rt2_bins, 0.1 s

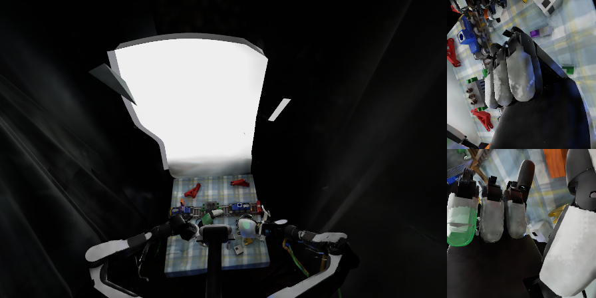R 405 -164 33, 10 -8 -99, -8 -99 8, 42, tips 53 111 66, 60 45 72, 27 85 -6, 44 78 -15, 57 75 -29. L 375 -24 154, 79 -60 -13, -24 -11 -96, 89, tips 32 -132 74, 37 -16 84, 19 -77 4, 34 -75 -9, 48 -74 -22. Camera -47 -45 1183, 64 0 -77, -3 -100 -3

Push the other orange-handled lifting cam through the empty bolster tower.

0 127 128 127 128 128 128 153 128 128 128 128 128 128 128 128 128 128 128 128 128 128 128 128 128 128 128 128 128 0 128 128 128 128 128 128 128 128 128 128 128 128 128 128 128
